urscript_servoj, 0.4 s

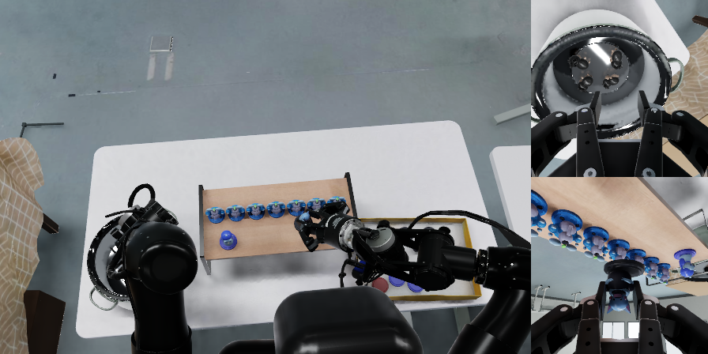R joints 88 -37 3 112 118 -27 31, 394 -21 266, 49 52 -70, -74 67 -1, 32. L joints -130 7 100 -98 138 25 -18, 304 384 200, -1 29 -96, -76 63 19, 44. Camera 10 48 1278, 44 3 -90, 1 -100 -2
servoj([1.5307, -0.6491, 0.0472, 1.9603, 2.0539, -0.4771, 0.5495]) # right
rq_move(162) # right
servoj([-2.2623, 0.1157, 1.7427, -1.7161, 2.4109, 0.4444, -0.3079]) # left
rq_move(126) # left

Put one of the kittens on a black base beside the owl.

servoj([1.5934, -0.4154, -0.0365, 1.8484, 2.0789, -0.3898, 0.5705]) # right
rq_move(220) # right
rq_move(124) # left
